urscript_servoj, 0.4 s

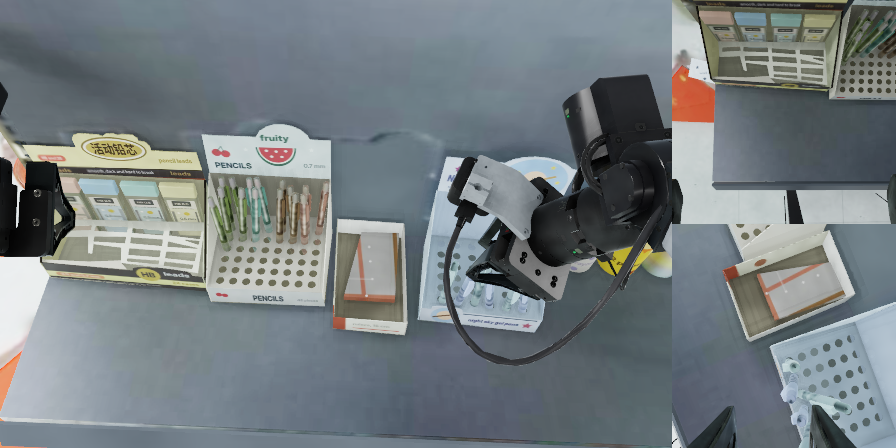R joints 8 85 73 -58 -25 -54, 315 -138 191, 25 45 -86, 90 -43 4, 39. L joints 12 76 98 -83 7 11, 276 287 324, 49 -2 -87, -1 -100 1, 98. Camera 10 16 706, 56 0 -83, 0 -100 0
servoj([0.1368, 1.4819, 1.2761, -1.0169, -0.4290, -0.9359]) # right
rq_move(155) # right
servoj([0.2130, 1.3333, 1.7125, -1.4554, 0.1197, 0.1855]) # left
rq_move(0) # left

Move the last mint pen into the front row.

servoj([0.1539, 1.3911, 1.2440, -1.0310, -0.3553, -0.7038]) # right
rq_move(151) # right
